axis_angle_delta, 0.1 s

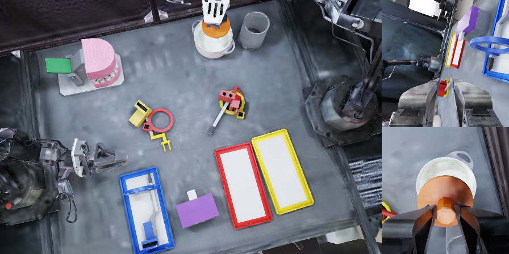R 309 -159 131, -1 -1 -100, 93 -38 -1, 22. L -14 167 118, -32 -94 -15, -23 23 -95, 13. Camera -159 20 887, 24 -5 -97, -23 -97 -1

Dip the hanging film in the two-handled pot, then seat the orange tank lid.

right position: 0.2 -0.7 4.3; rotation: 0.74 -0.68 -0.04 1.9; gripper: 0.0
left position: 0.0 0.0 0.0; gripper: 1.4
